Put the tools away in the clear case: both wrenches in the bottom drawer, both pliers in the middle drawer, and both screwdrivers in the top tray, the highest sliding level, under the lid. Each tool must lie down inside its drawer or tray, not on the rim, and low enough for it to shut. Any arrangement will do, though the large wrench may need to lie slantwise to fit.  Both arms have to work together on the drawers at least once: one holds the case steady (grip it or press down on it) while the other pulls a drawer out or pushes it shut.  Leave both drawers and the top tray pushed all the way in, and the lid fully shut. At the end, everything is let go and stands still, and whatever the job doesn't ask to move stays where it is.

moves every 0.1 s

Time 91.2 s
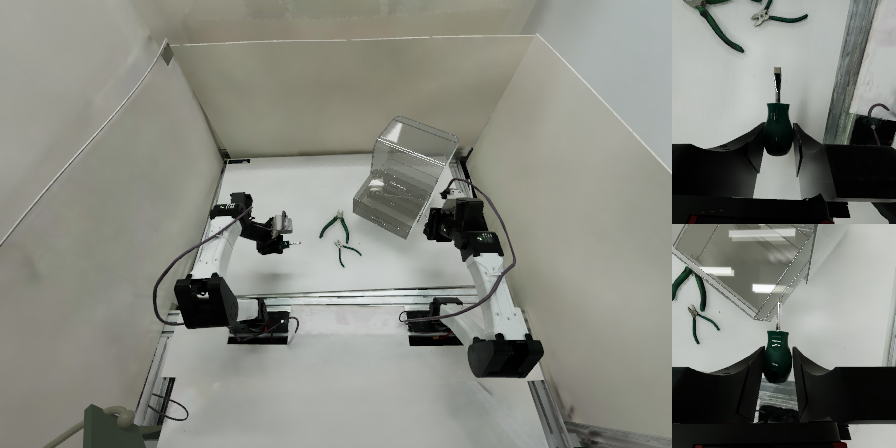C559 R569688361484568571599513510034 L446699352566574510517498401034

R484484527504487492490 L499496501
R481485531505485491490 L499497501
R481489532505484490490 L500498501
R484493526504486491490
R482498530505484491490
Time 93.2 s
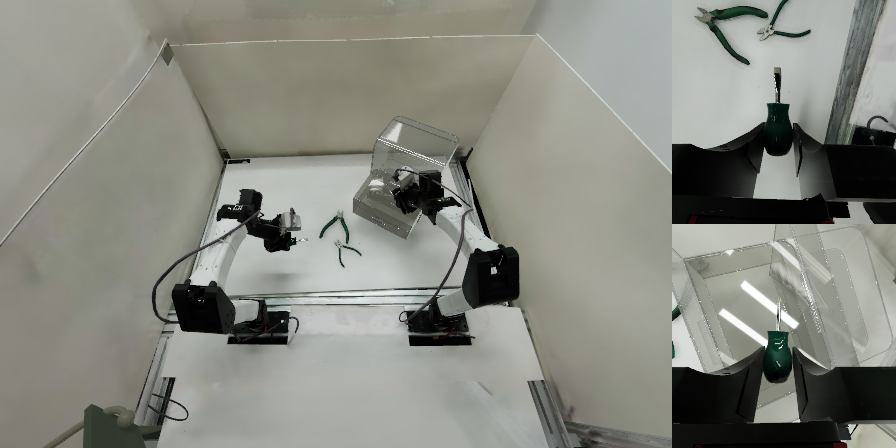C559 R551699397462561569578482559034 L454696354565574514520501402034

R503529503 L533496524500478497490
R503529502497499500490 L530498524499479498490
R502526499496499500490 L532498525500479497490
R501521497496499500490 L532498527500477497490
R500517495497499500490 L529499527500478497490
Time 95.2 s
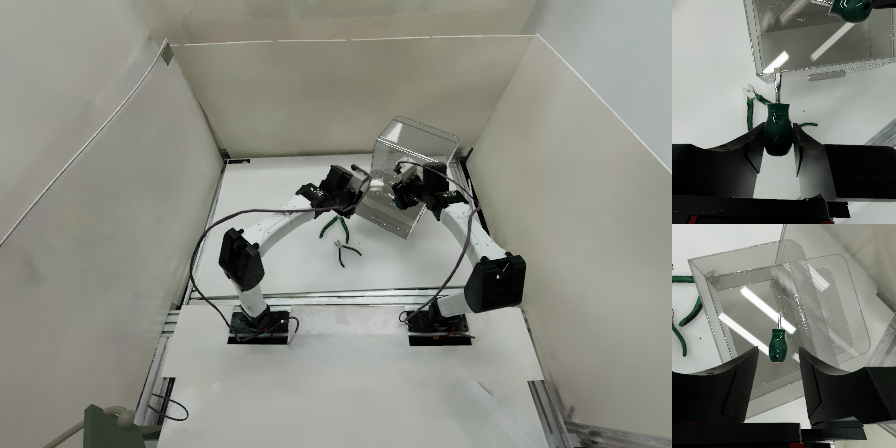C559 R549686395459558570577480561051 L507688385546571553576499435034

R492496455493502501500 L530496530503489498490
R495508451493503502500 L526499526502490499490
R497519448493503503500 L524498526502490499490
R497527444492502503505 L523498525503491499490
R497529447492502503505 L520500522502491500490
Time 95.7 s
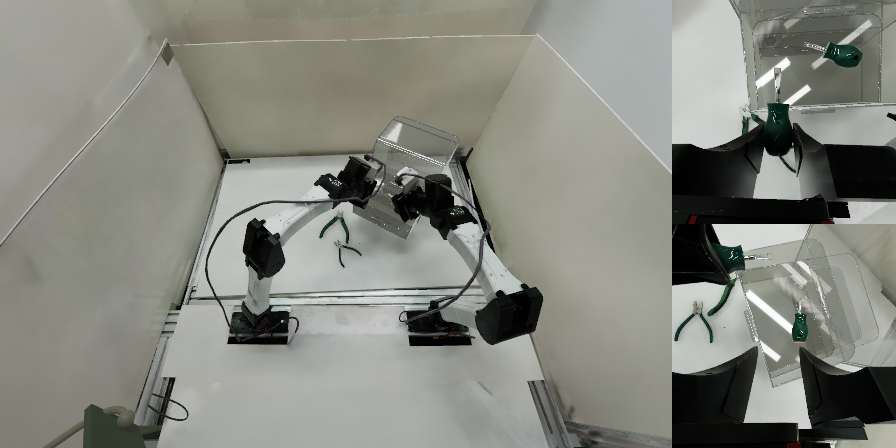C559 R546682380456556571576481562054 L518687394543570557581498441034

R496529451492502502500 L517500519502492500490
R498527464492503501500 L511500515502493500490
R500526469492503501500 L507502513502494500490
R501527473492504501500 L505502512502494500490
R501528472492503500500 L507500513502494500490
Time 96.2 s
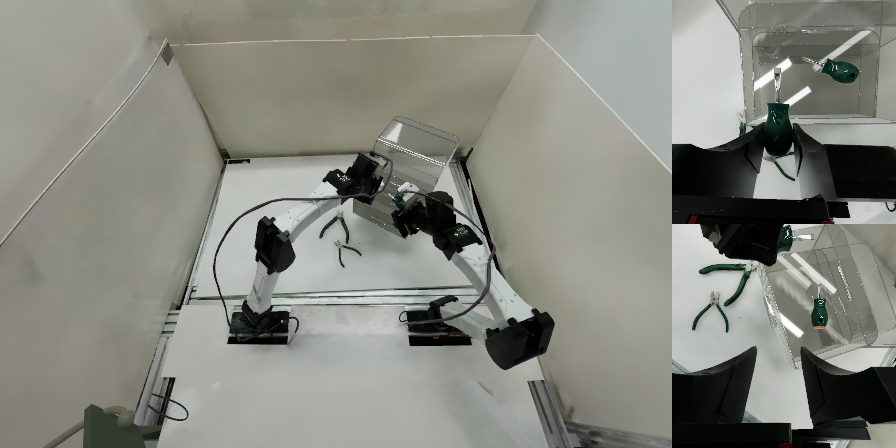C559 R545685368454554571576483562055 L522687397541570558583498444034

R500525474493503500500 L507500512503495500490
R501522478493503500500 L506501510502495500490
R502524481492503500500 L504502509502496500490
R503525482491503499500 L504501510502496500490
R503526482491503499500 L504502510503496499490
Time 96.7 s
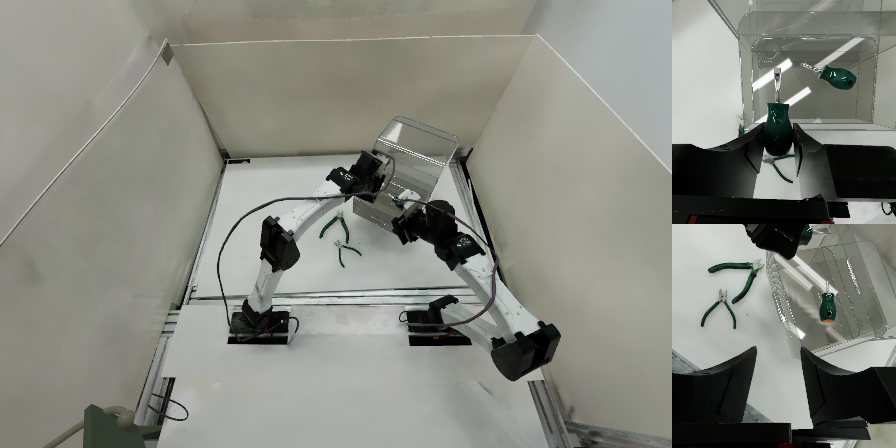C559 R544685363453552571577484562055 L524687398540571558583498445034

R502525482492503499500 L504502510503496500490
R503525483492503499500 L504502510503496500490
R503524486492503498500 L504502510503496499490
R504523489492503498500 L504502509503496499490
R504524491492503498500 L502502508503496499490
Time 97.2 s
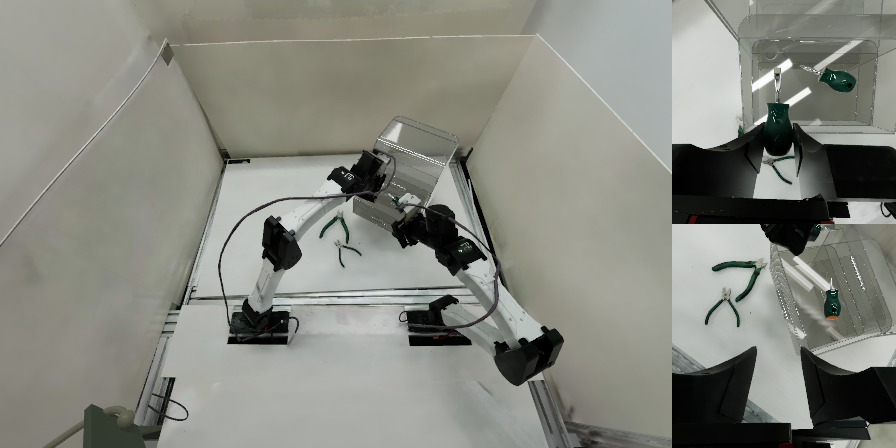C559 R543686361453552571577485562055 L525687399540571559584498446034

R504524492491503498500 L502501508503496500490
R504523492492502498500 L502502508503497500490
R504522492492502498500 L502501508503497499490
R504522492492502498500 L503501508503497499490
R504522492492502498500 L502502508503497499490
R504522492492502498500 L503501508503497499490
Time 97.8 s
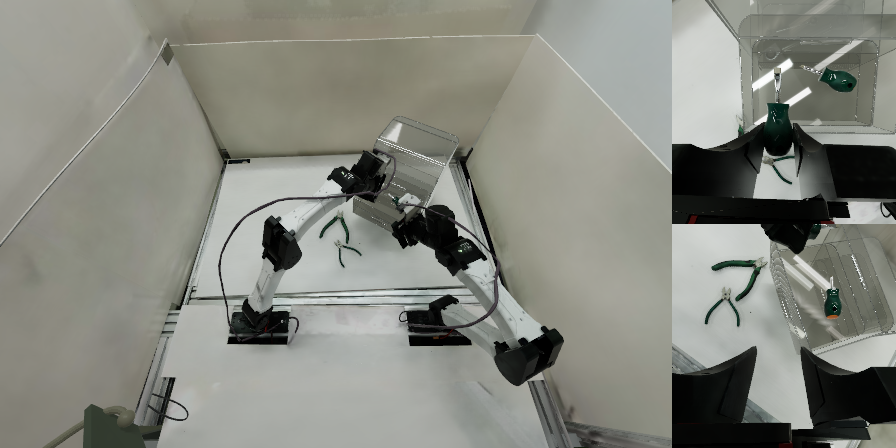C559 R543686361453552571577485562055 L525687398539571559584499446034

R504522492492502498500 L503501508503497499490
R503520493493502498500 L502502508503497499490
R503514495495502499500 L502502508503497499490
R501507498497502499500 L502501508503497499490
R500503499 L503502508503497499490
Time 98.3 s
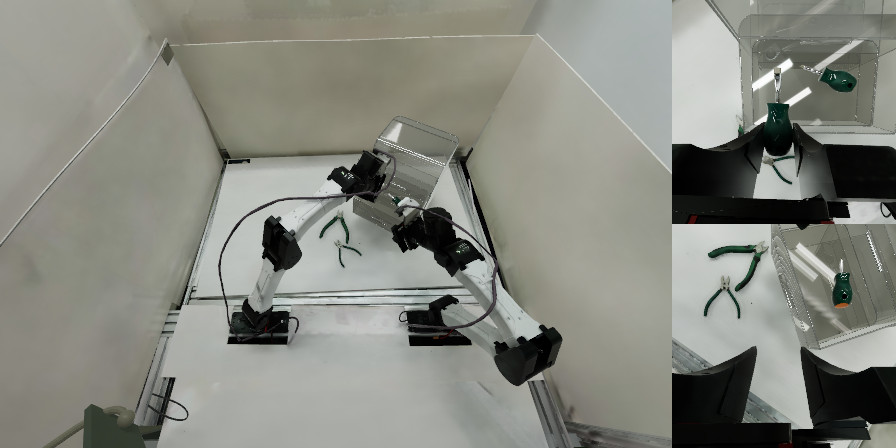C559 R544691359455557569578488561055 L525687398539571559584499446034

L502502508503497499490
L503501508503497499490
L502502508503497499490
L502502508503497499490
L506513516503496499490
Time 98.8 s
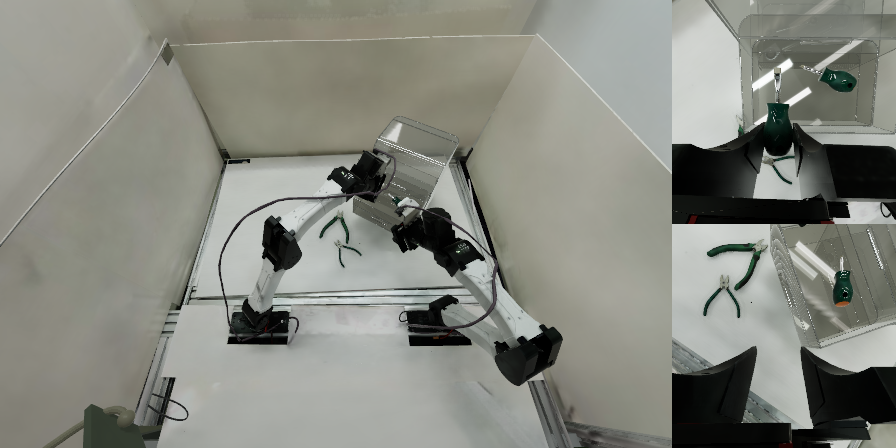C559 R544691358456558569578488561055 L525687398539571559584499446034

L510525525504496499490
L511528527504496499490
L514533531505495499490
L512530534506495499490
L511524534507495498490
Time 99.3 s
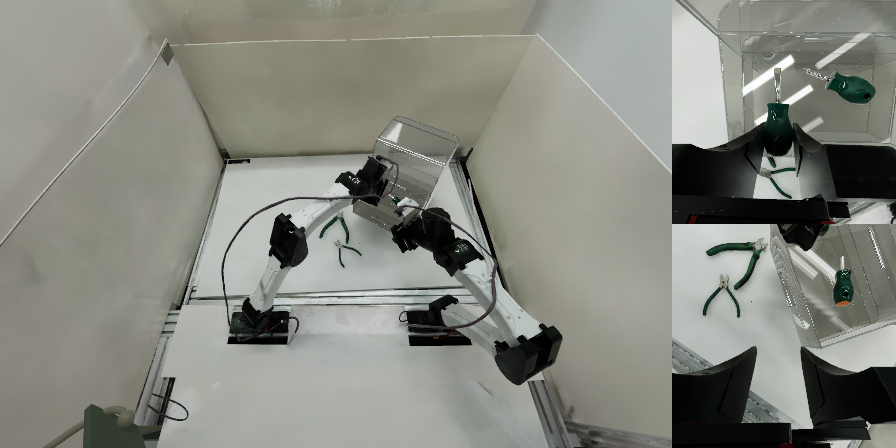C559 R544692359456558568578488561055 L529699403537573558584500446034

L511520533508495497490
L509515532508495496490
L508511531508496496490
L506505527508496496490
L503501524507496497490
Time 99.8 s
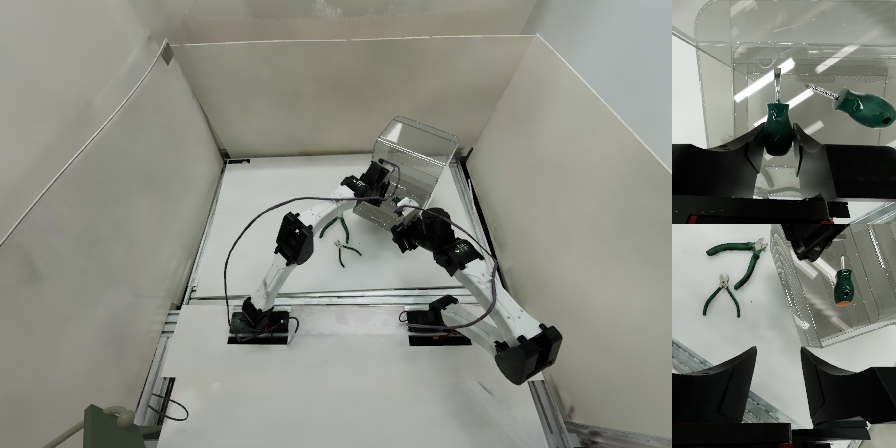C559 R544692359456558568578488561055 L532706407538571559585500447034

L500501519506496498514
L499501517505496498500
L499501517505496498518
L498501516505496499507
L498502516505496499500
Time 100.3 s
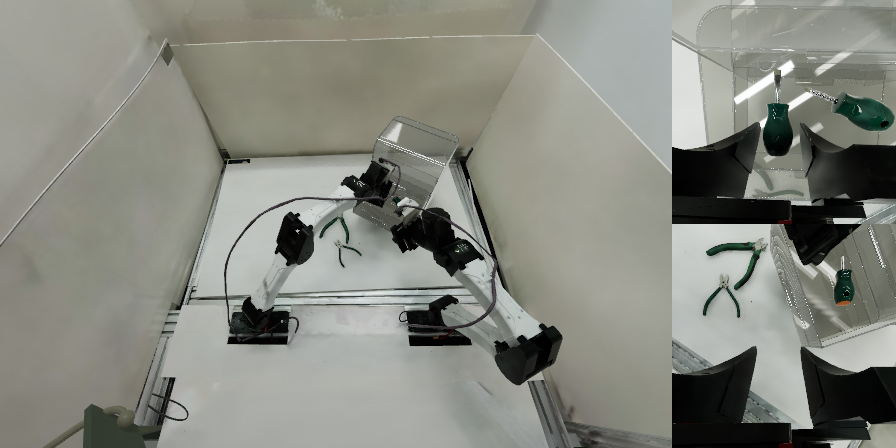C559 R544692359456558568578488561055 L532706408538570560585499447051

L497502516504496499500
L498502515504496499500
L498502515504496499500
L498489513504497499500
L498476511503497499500
L491460499503498499500
L483453486
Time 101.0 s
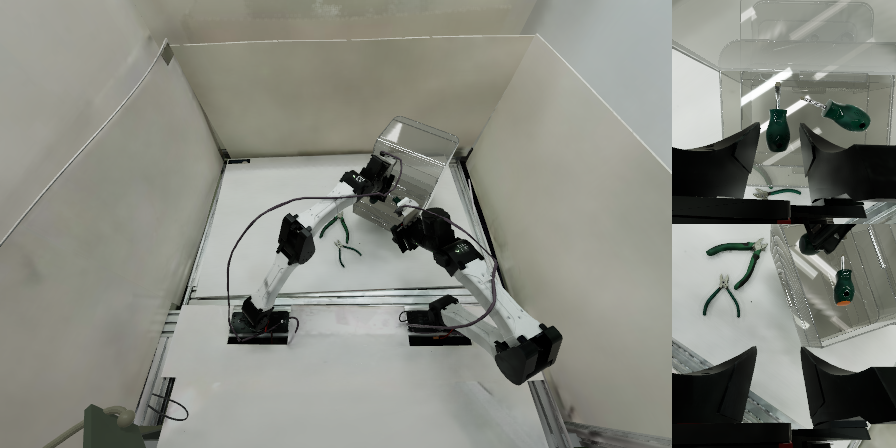C559 R544692359456558568578488561055 L533697409540568562585498447051

L475459473498496499500
L473454466497493495500
L478460471497489488492
L484472479497485482492
L491488487496482479488
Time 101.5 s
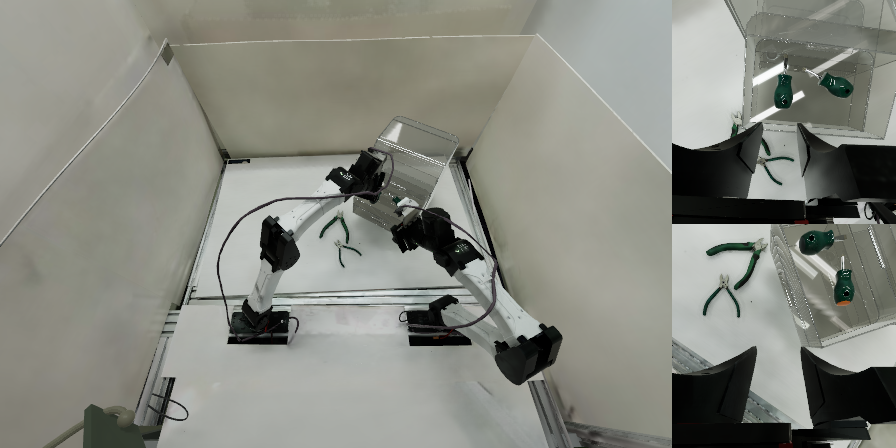C559 R544692359456558568578488561055 L524686398539570561589490455043

L497497493496481477494
L501497496497480475490
L502492496498480474494
L501485497499479472490
L501480498500479471494
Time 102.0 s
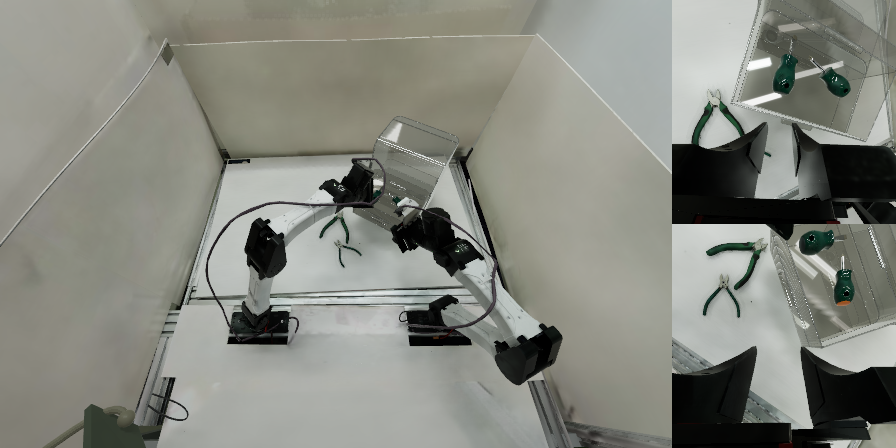C559 R544692359456558568578488561055 L521691392540568561592468477029

L500482498501479472490
L499485498500479473494
L498490499500478473490
L497492500499478473494
L496496499499477474490
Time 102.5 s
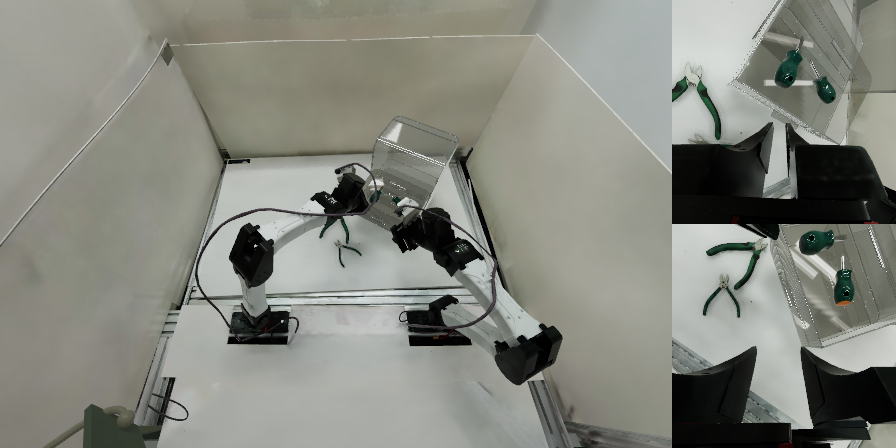C559 R544692359456558568578488561055 L519692388542563566583445500016

L497497499500478474494
L496502499500478474493
L496504500501479476500
L496502503502482479500
L498499505503484482493
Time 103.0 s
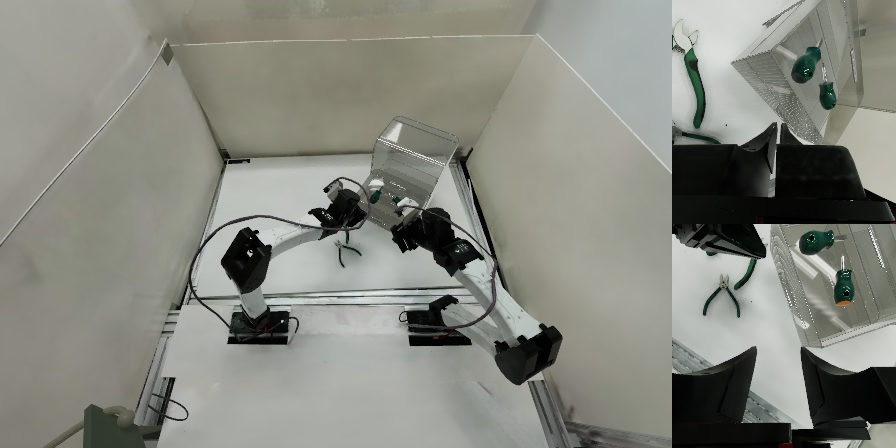C559 R544692359456558568578488561055 L518700385540559570568430520004

L498496505504487484493
L497495505504489486500
L496495504504490488500
L496495504504490489500
L496496503505491490500
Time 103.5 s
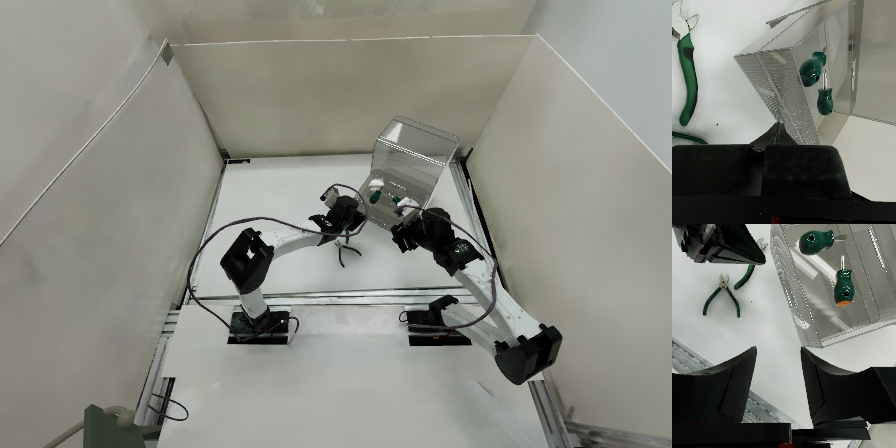C559 R544692359456558568578488561055 L518703384540556572558423527000

L495497503504491491500
L494496503504492492500
L495493504505493494500
L495492504505495495500
L495492504505496496500
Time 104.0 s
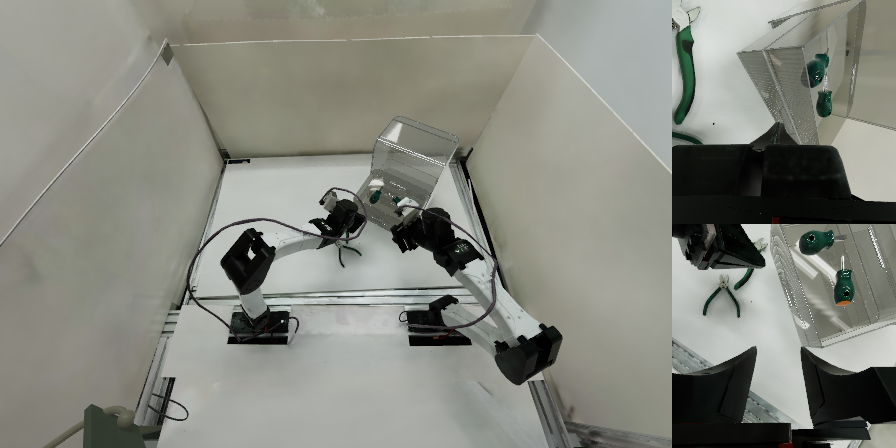C559 R544692359456558568578488561055 L518704384540554574553421530000

L495492504505496497500
L494493503505496497500
L494493503504496497500
L494493503504496498500
L494493503504496498500
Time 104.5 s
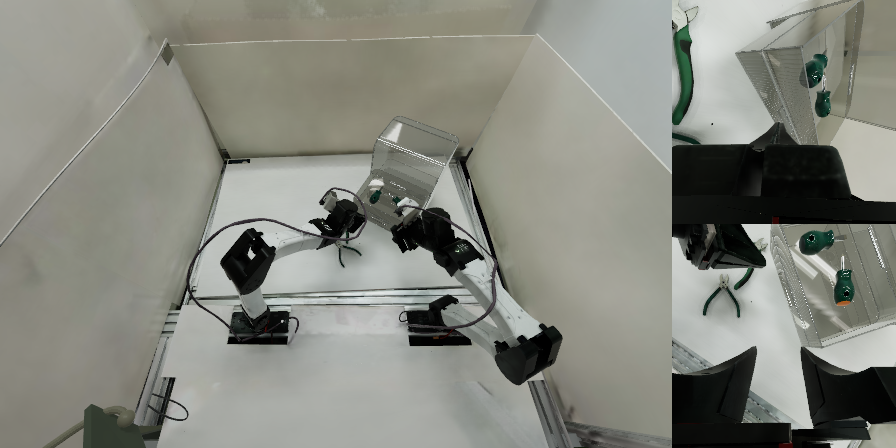C559 R544692359456558568578488561055 L518704384540554574553420530000

L494493503504496498500
L494493503504496498500
L494493503504496498500
L494493503504496498500
L494493503504496498500
L500493513504496498500
L507493522504497498500
L511497527503498499500
L515500531503498499500
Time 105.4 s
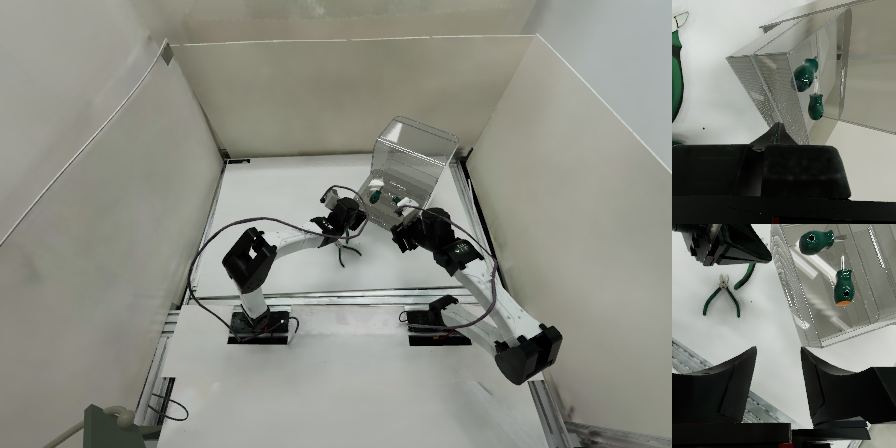C559 R544692359456558568578488561055 L520701387540551576550419529000

L515506535
L514510537
L519508542501499502500
L521506545
L523505547
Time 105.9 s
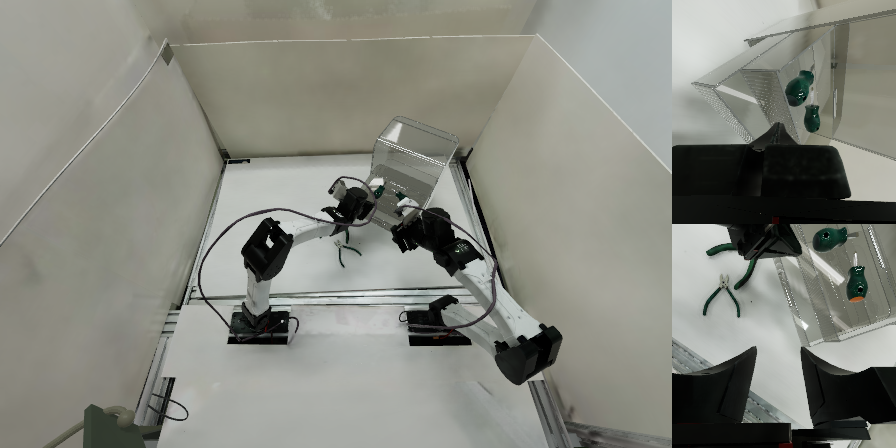C559 R544692359456558568578488561055 L527703400538550578549418529000

L523506546
L523506544
L522507543500502503500
L519508538500502503500
L517509534499502503500
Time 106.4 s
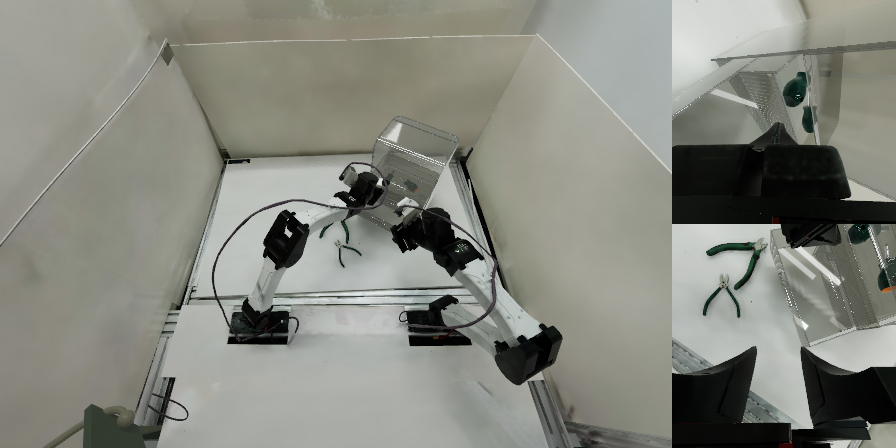C559 R544692359456558568578488561055 L537702415537549579549418528000

L513510528499502503500
L510511524499502503500
L508512521499502503500
L508512520499502503500
L505512516499502503500
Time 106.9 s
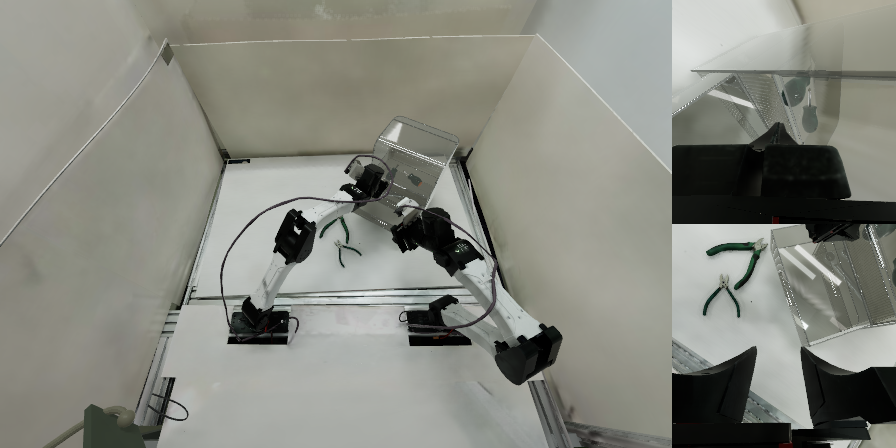C559 R544692359456558568578488561055 L542702422537550578550418529000

L502512512
L498511507
L496511503
L493512499
L491511496
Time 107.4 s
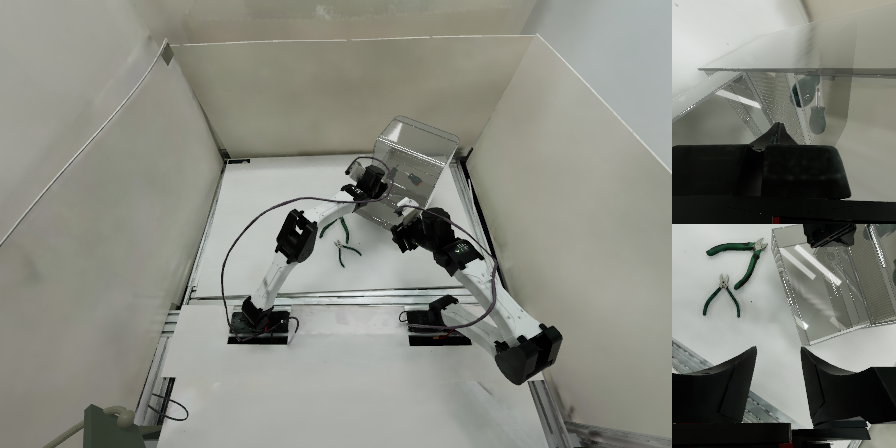C559 R544692359456558568578488561055 L541707421536553577553421531000

L489499490
L489479488503502496500
L483461484505502494500
L478452481505503492500
L481458485505503493500
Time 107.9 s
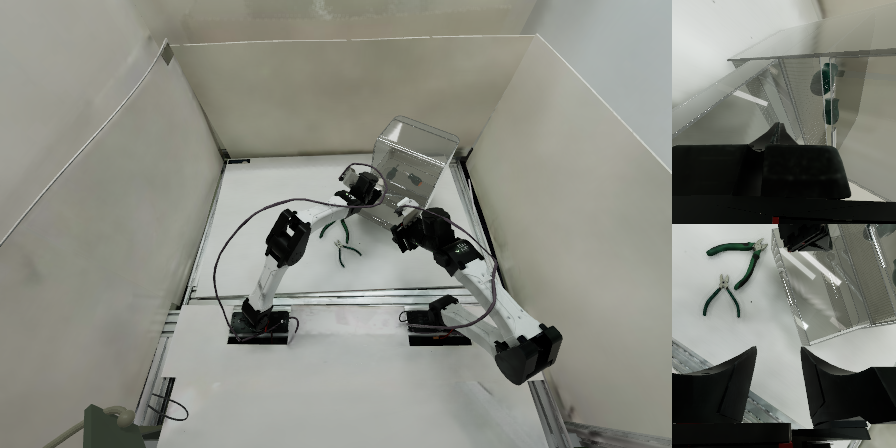C559 R544691359456558568578488561055 L534705413536555576553422532000

R489506502498500499500 L475469499503504493500
R477512504495500498500 L468482514502505493500
R470517507493501497500 L461497519499507494500
R470518510493504497500 L457502522499508495500
R472515513494507498500 L461497520500510495500
